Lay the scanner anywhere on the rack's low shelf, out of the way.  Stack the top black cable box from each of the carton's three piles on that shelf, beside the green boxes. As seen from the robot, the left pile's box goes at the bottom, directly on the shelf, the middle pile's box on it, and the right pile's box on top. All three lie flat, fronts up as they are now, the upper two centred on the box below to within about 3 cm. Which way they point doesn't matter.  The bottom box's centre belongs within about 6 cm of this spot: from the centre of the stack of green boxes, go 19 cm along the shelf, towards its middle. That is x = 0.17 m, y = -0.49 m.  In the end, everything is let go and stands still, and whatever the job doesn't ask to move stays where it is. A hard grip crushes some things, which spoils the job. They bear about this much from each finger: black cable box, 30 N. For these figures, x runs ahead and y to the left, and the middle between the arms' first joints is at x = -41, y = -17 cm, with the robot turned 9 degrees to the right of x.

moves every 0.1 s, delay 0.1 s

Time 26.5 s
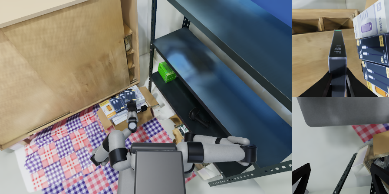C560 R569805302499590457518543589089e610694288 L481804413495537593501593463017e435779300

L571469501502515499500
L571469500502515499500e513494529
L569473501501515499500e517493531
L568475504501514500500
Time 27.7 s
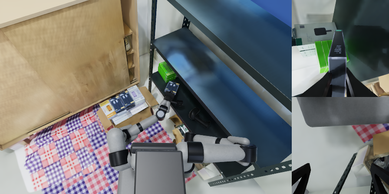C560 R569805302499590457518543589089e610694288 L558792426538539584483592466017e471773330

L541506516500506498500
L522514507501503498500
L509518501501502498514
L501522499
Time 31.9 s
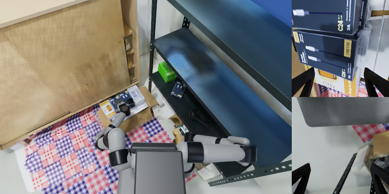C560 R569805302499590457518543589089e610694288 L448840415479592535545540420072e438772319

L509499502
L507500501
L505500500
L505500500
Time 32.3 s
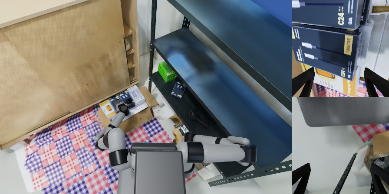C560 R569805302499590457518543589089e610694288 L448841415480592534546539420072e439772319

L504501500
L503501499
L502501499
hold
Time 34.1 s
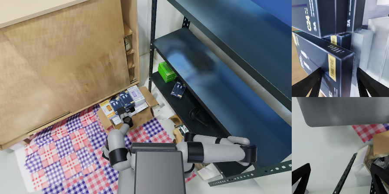C560 R569805302499590457518543589089e610694288 L449852413466568565532574440048e449785306

L498511484517499510489
L498511486514499509491
L497510488513499509493
L497511488513498508500
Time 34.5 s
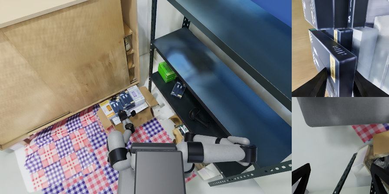C560 R569805302499590457518543589089e610694288 L449851411458542580520591463034e457789302

L499502495507498505500
L500493503e513504497
L499487505497499499500e506504489
L497484502496499498500
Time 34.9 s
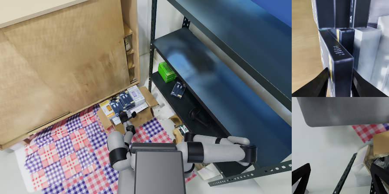C560 R569805302499590457518543589089e610694288 L450850411455533583516594471031e462790301

L495481501496500499494
L493480500497499500494
L493479501499499501489
L495479501500500502489
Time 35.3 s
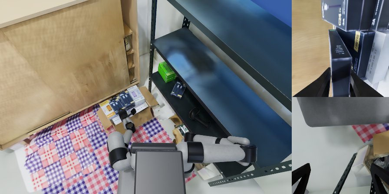C560 R569805302499590457518543589089e610694288 L449842412456538581520592468023e459791298

L495480501500500502489
L495481500500499501490
L495467502500499501491
L494455504500500502494
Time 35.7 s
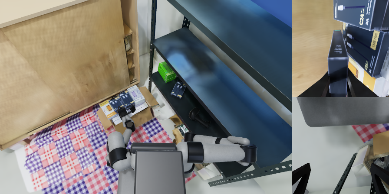C560 R569805302499590457518543589089e610694288 L449834413456539581520592467018e455790296

L494469503501500502494
L493487502501499502504
L495500498
L496501498
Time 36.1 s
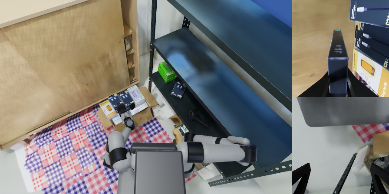C560 R569805302499590457518543589089e610694288 L448824415457538582519593467018e451788296

L497500498
L496500499
L498500499
hold
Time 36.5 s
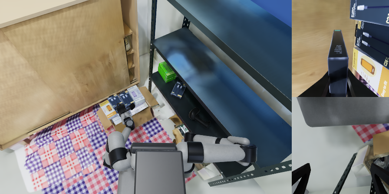C560 R569805302499590457518543589089e610694288 L448824414456538581519593467018e450788296

hold
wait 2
L525486504500508500500
L550472509501517500500
L564461512502521500500
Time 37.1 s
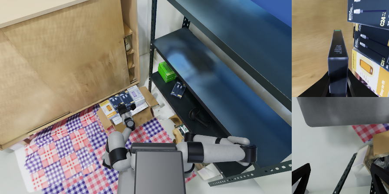C560 R569805302499590457518543589089e610694288 L454823414461539583516592465018e449788296

L558457515503521501500
L560459512502521501500
L561461508502521501500e484484521
L563461503502519500500e488485522
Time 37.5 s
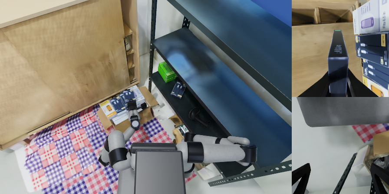C560 R569805302499590457518543589089e610694288 L479808417486537592506593463018e444784300

L561461501502517500500
L562463496502516500500
L565463492502517499500
L565465494502517499500
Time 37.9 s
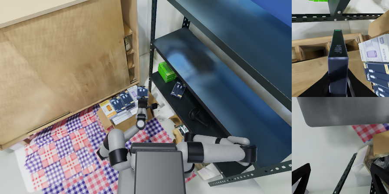C560 R569805302499590457518543589089e610694288 L504795415508537593496593464018e443780308

L564467498502516499500
L563475506501514500500e521491531
L563482511501512500500e527491534
L562489520500511500500
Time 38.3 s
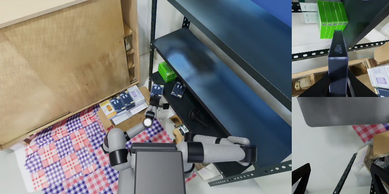C560 R569805302499590457518543589089e610694288 L528786414527535590490594466018e450777317

L564492525500510499500
L563495529500509499500
L561494533500509499500
L558493533501509499500
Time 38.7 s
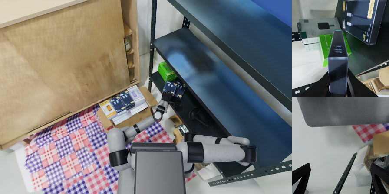C560 R569805302499590457518543589089e610694288 L553787423538539584483592465018e466774328

L557494530501509498500
L538504518501506497500
L520512509501502497500e520489508
L506517502500501499509e508495503
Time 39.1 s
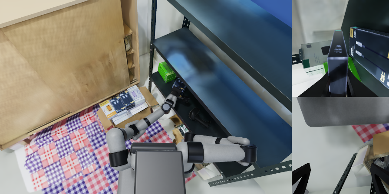C560 R569805302499590457518543589089e610694288 L571789432546538581481593468018e482768335

L500521499499500500514
L501512498498501500512
L504510498496501501507
L502511499495501502507
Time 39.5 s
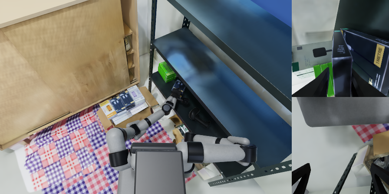C560 R569805302499590457518543589089e610694288 L571797432545540580480592466029e484767335

L501512500495500502507
L501507500496500501505
L501501501497500501500
L495497489
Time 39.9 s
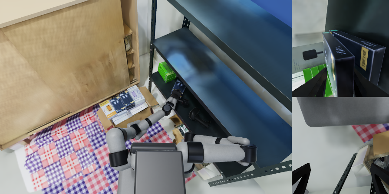C560 R569805302499590457518543589089e610694288 L571802431543546577476589461036e484767335

L489497476
L485495469
L481498469
L487497482
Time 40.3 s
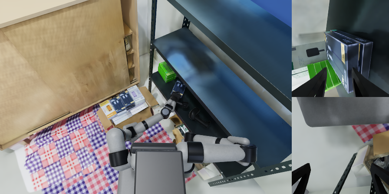C560 R569805302499590457518543589089e610694288 L567798423544546577476589461036e477771332

L496500494
L499502499
hold
L474496489494491501500
L448491479490482502500
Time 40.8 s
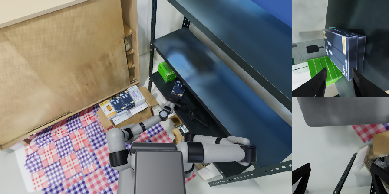C560 R569805302499590457518543589089e610694288 L563797419542548577477588458036e472772331

L436492478490479503500
L434501482490478504500
L436511491489481503507
L440514498488484500507e473491501
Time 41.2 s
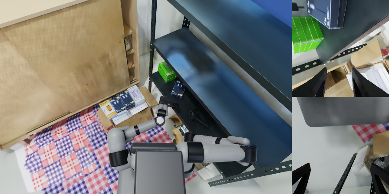C560 R569805302499590457518543589089e610694288 L536797411514563577490578438039e460772328

L439525508487485499511e476494499
L437531516488485499508
L440536516488486499512
L443542512486486498509
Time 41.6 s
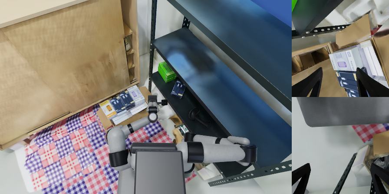C560 R569805302499590457518543589089e610694288 L515806416502573568504568427050e453771327

L443543513485487498512
L442540515486487498509
L444540514487487498512
L445540513487486498509
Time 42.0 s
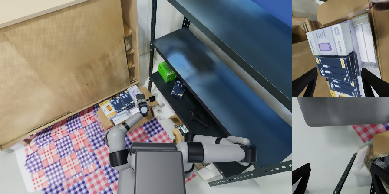C560 R569805302499590457518543589089e610694288 L491822422491585552521553418065e451772326

L448540513486486497512e508493515
L449537515487487497509e513487522
L469516514494493499505
L494498510
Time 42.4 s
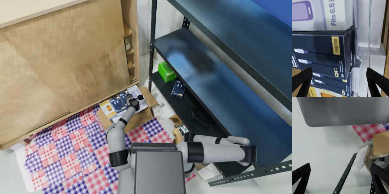C560 R569805302499590457518543589089e610694288 L468840425484594531539535415079e454771330

L510494506502502498500
L506497504
L503498503
L502498503
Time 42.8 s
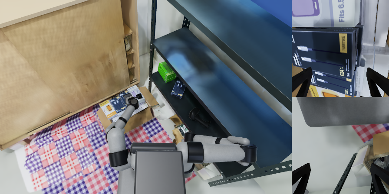C560 R569805302499590457518543589089e610694288 L468839427484594531540535415079e455770332

L501499502
L501498502
hold
hold
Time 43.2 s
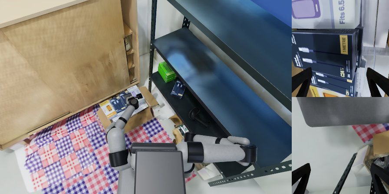C560 R569805302499590457518543589089e610694288 L469839427485594532539535415079e455770332

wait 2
L500509500
L501517501
L501523500500499501500
L502526498
L502525493506500503494
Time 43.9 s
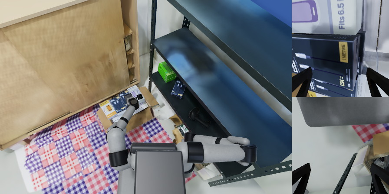C560 R569805302499590457518543589089e610694288 L469844429485593533539537415079e458771332

L499523489512500505494
L498521483513499507489
L495516483512499508489
L497509486513499508489
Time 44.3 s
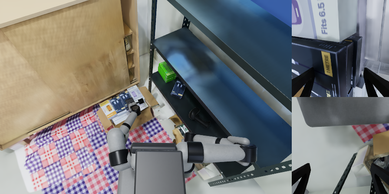C560 R569805302499590457518543589089e610694288 L470850427479584550535554424067e461777326

L498508485514499508489
L500508485518499510489
L500508486522499511489
L502509487520499510489
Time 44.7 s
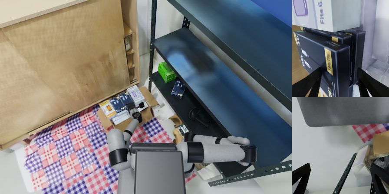C560 R569805302499590457518543589089e610694288 L469850424468564570527577442050e464783318

L501507489516499509489
L502507492515500508489
L502507492515500508492
L504499499508499505495
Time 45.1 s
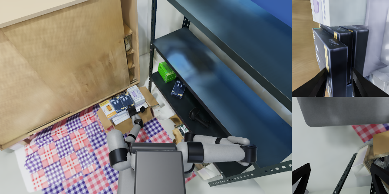C560 R569805302499590457518543589089e610694288 L469850422461537585516593467033e471786315

L508490507502499501500
L505484509497500498500e504506488
L502482506495500498500e498510480
L497481501495499499494
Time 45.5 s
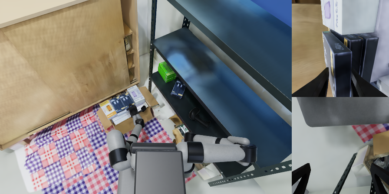C560 R569805302499590457518543589089e610694288 L471845425461533586515594471030e474786315

L496486497495500499494
L495485498497500500489
L495481501498500501489
L497482501499500501489
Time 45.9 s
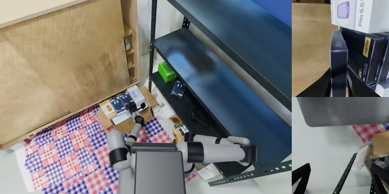C560 R569805302499590457518543589089e610694288 L470837426462537584517593467019e471788310

L497481501500499501491
L496470501499499501494
L497457503499500501494
L497469503500500501504
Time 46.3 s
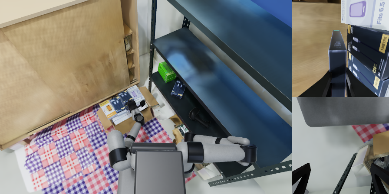C560 R569805302499590457518543589089e610694288 L470827426462538584517592466018e467788308

L496489502
L498504498
L498506497
L498505497
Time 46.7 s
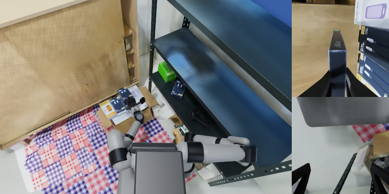C560 R569805302499590457518543589089e610694288 L469820428462536585516593468018e464788309

L498504497
L499503498
hold
hold
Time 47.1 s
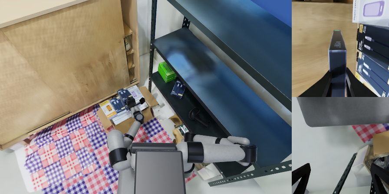C560 R569805302499590457518543589089e610694288 L468821427461537584516593466018e464788308

hold
hold
L523482500500509500500
L545465500501519500500
L556453500503524500500
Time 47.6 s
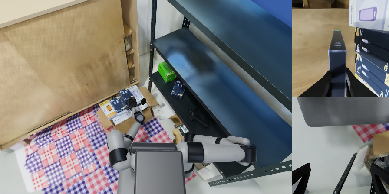C560 R569805302499590457518543589089e610694288 L475819426468539586514592464017e461787308

L551453501503523501500
L551456495502522501500
L554457491502521501500e476485511
L553458485502519501500e480484513
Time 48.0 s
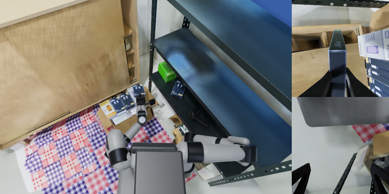C560 R569805302499590457518543589089e610694288 L497801424497537593502593463017e452784308

L551458482502517501500
L552462483502516500500
L554466486502516500500
L555473495501515500500
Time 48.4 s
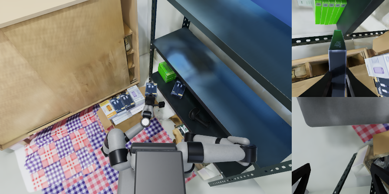C560 R569805302499590457518543589089e610694288 L518788416518536591493593465017e449780313

L558475503501513500500
L559483515501511500500
L561490521500510500500e535488534
L561491526499510499500e539483535
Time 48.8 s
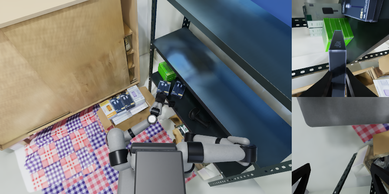C560 R569805302499590457518543589089e610694288 L540782418533537587486593466017e458777321

L563487529501511499500
L560488529501510498500
L553492529501509498500
L535502518501506498500
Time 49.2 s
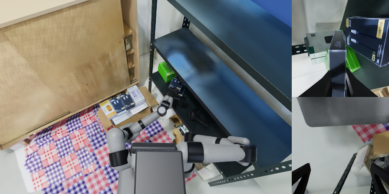C560 R569805302499590457518543589089e610694288 L564783428544539581480592466017e473771332

L517511508501502498500
L504517503501500499514
L499522500
L499516499498500500509
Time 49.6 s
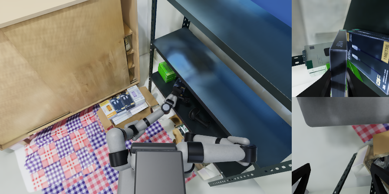C560 R569805302499590457518543589089e610694288 L571788430547539580480592467025e481769334

L499512500496500501500
L500511500495500502506
L500512501495500502506e501494505
L500508501496500501505e500494505
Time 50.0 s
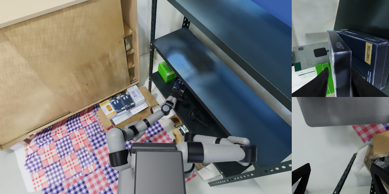C560 R569805302499590457518543589089e610694288 L570794430545544578477590462033e482769334

L501502501498501501500
L497499491
L493499482
L489494475
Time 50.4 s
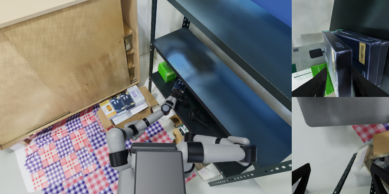C560 R569805302499590457518543589089e610694288 L570794428545546576476589461036e480769334

L484495472
L489495482
L495500495
L497503501
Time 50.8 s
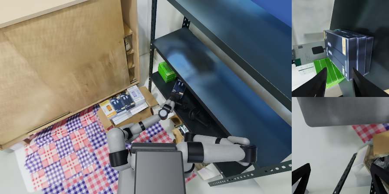C560 R569805302499590457518543589089e610694288 L566792419546546576476589461036e471772331

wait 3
L490492482499499500505
L482483462499500500505
L480478450500501500507
L475483453500500501505
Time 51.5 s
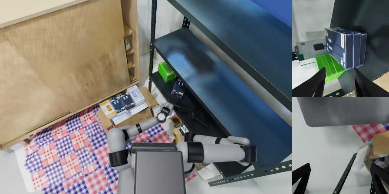C560 R569805302499590457518543589089e610694288 L562787410546546576477589460041e465773329

L483492473
L494499491
L498501501
hold
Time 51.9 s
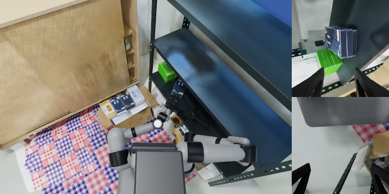C560 R569805302499590457518543589089e610694288 L556784400546547576476588460044e457773326

hold
hold
hold
hold
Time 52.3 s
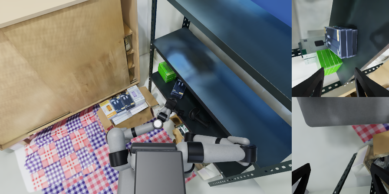C560 R569805302499590457518543589089e610694288 L556784400545547576476588460044e457773326

hold
hold
hold
hold
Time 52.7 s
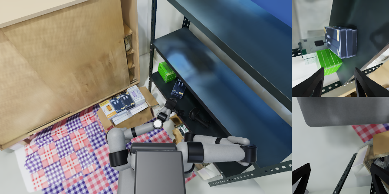C560 R569805302499590457518543589089e610694288 L556784400545547576476588460044e457773326

hold
hold
hold
hold
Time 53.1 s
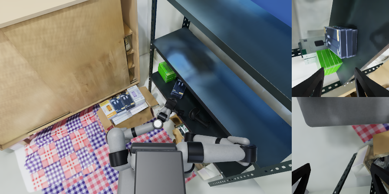C560 R569805302499590457518543589089e610694288 L556784400545547576476588460044e457773326

done
